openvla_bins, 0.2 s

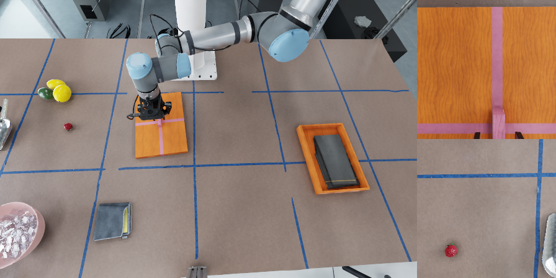R -763 -96 675, 7 37 93, -100 6 5, 88. L -224 -98 871, -5 42 91, -99 11 -10, 40. Camera 825, 4 -42 -91

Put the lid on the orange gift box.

128 128 128 128 128 128 255 128 130 132 128 128 128 116
